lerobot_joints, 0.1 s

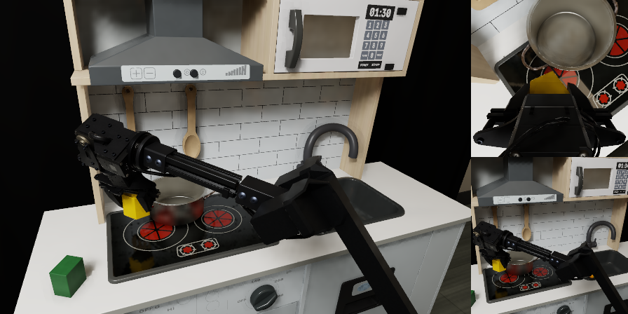R joints 44 38 -47 -28 94 78, 377 257 142, 37 -29 -88, -61 -79 1, 41. Camera -94 294 419, 84 -38 -40, -40 -92 4
{"j1.pos": 43.7, "j2.pos": 37.9, "j3.pos": -46.7, "j4.pos": -28.0, "j5.pos": 93.6, "j6.pos": 78.2, "grip.pos": 73}

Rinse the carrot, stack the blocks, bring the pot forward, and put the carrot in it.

{"j1.pos": 43.1, "j2.pos": 35.4, "j3.pos": -43.6, "j4.pos": -27.8, "j5.pos": 92.4, "j6.pos": 77.5, "grip.pos": 52}
